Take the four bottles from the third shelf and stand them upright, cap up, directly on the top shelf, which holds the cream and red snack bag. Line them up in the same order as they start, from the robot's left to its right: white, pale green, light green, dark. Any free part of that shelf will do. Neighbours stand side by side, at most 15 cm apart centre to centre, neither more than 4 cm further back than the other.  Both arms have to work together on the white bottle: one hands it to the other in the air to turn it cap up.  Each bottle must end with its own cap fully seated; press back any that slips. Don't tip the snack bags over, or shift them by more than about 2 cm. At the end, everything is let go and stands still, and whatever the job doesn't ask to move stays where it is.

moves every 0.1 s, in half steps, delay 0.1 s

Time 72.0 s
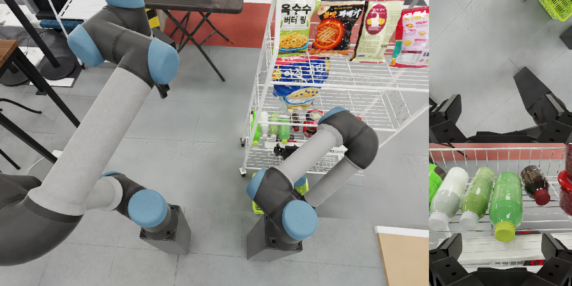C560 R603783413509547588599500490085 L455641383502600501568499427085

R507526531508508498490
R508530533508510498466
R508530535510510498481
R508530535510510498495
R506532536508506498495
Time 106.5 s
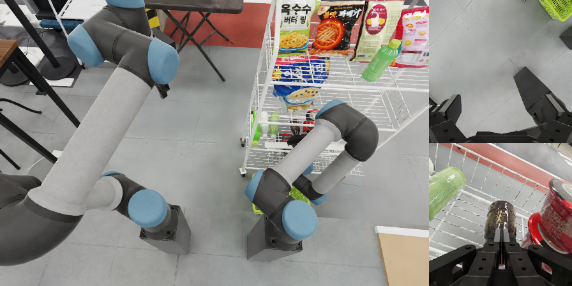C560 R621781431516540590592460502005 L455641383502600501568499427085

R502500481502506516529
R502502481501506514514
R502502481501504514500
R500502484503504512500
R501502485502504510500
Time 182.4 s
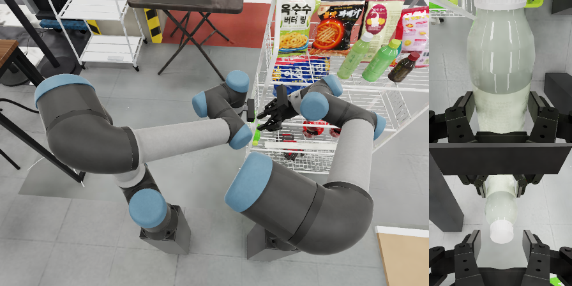C560 R546690385434575505508501600046 L518709386496600501492500400057

R508492498
R508492498
R508492498
R508492498
R508492498
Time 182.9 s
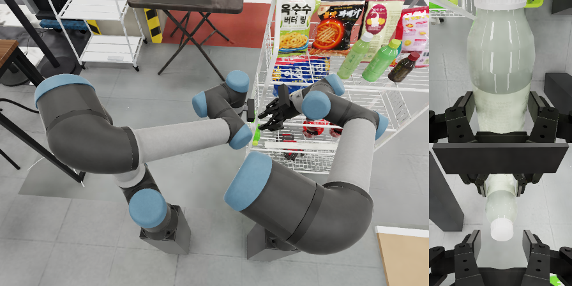C560 R547689384434575505508501600046 L518709386496600501492500400057

R506492501
R506492501
R506492501
R506492499
R504494499
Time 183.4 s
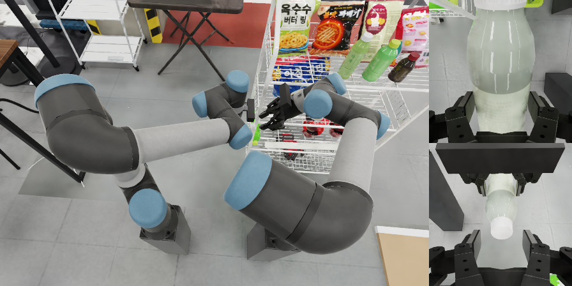C560 R548688385434575505508500600046 L518709386496600501492500400057

R504496499
R502496500
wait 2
R510500500
R535508502497502505500
R573520505493504512500
R618534503487508522500
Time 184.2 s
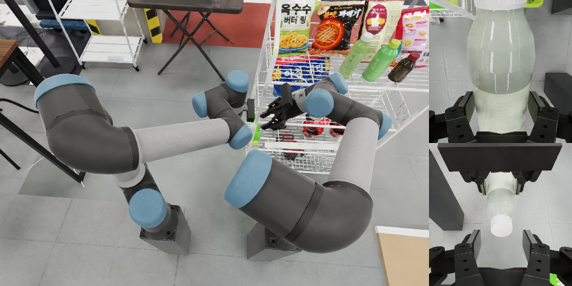C560 R550688385434575505508501600046 L518709386496600501492500400057

R662544499483510535500
R700552486484514547500
R729552467491516560500
R746550447500522570500
R692538451503518557500
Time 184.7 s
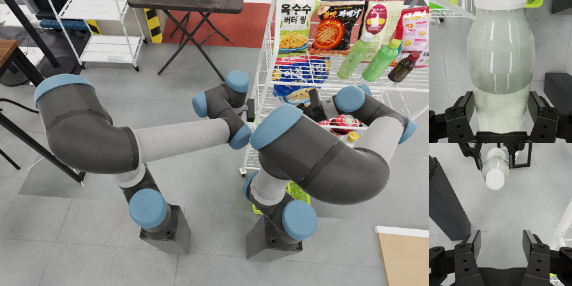C560 R574695384421562504513510599046 L518709386496600501492500400057

R694532432510524561500
R692528418519528563500
R698524400528534567500
R696522388536538568500
R679518386539538561500
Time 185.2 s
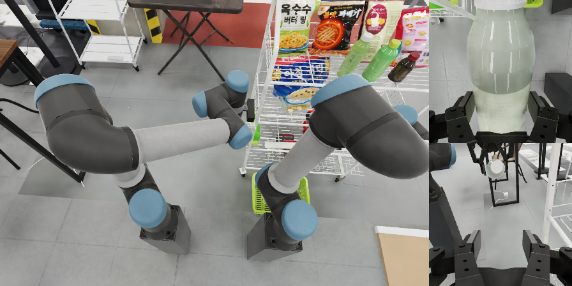C560 R605700374407532518522510597046 L518709386496600500492500400057

R650514395537536551500
R610510417529528538500
R571506442520520524500
R541504466511512514500
R520502481506506507500
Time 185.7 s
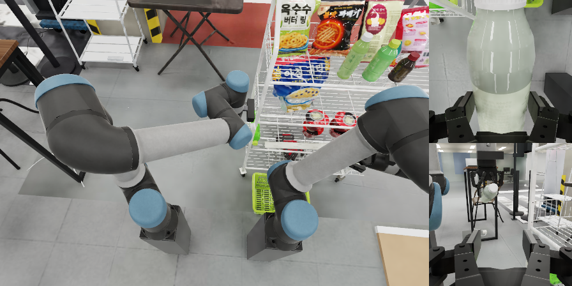C560 R626702360407505537537501593046 L518709386496600500492500400057

R510502491503504503500
R505500495
R501500498
hold
hold
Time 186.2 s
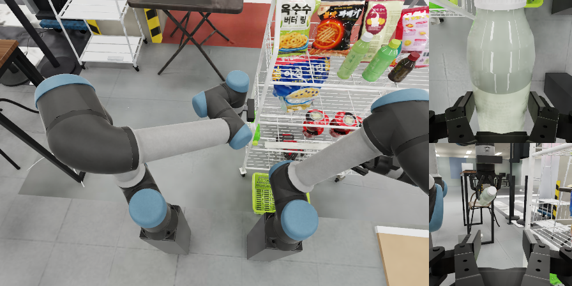C560 R628702358408502539539500592046 L518709386496600501492500400057

L509496502502498500490
L531484511509494494490
L568466525517486486490
L610440538529478473490
L653410548538468460490
L690378550543458447490
L718348546544450434490
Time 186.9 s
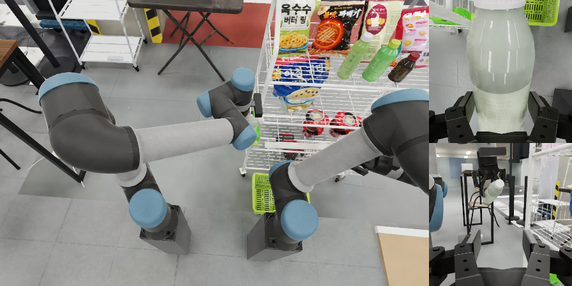C560 R628702358408502539539500592046 L530702391505599511501511401057

L674374533534460445490
L682354523530456435490
L685334510526454426490
L695308498523452414490
L654344493517462430490
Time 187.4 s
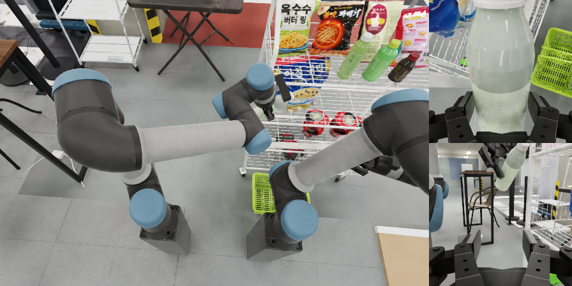C560 R628702358408502539539500592046 L558681396530589534530524408057

L648334484512462427490
L634336475505466427490
L624336469501466426490
L607350467499472433490
L580382471497478445490
